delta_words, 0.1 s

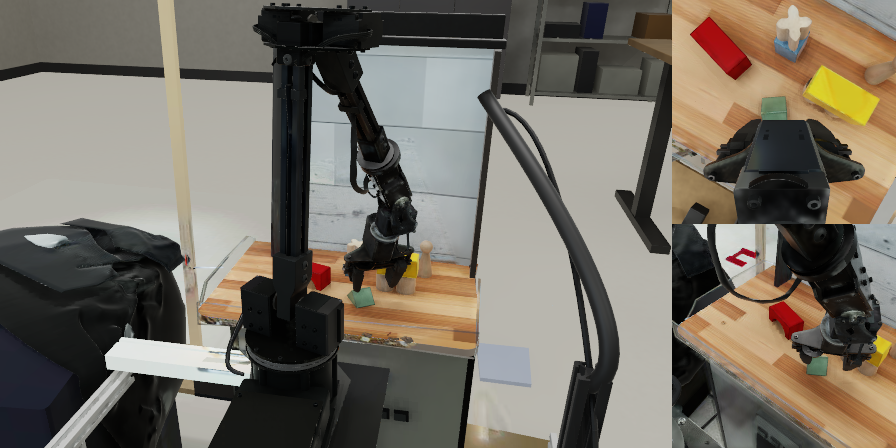R 58 405 743, -11 93 36, 96 0 29, 48. Camera 451, 0 39 92, 100 -1 0

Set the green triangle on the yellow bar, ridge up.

R left 10 down 7 away 4 tipaway 4 cw 1 tipleft 1 open 1
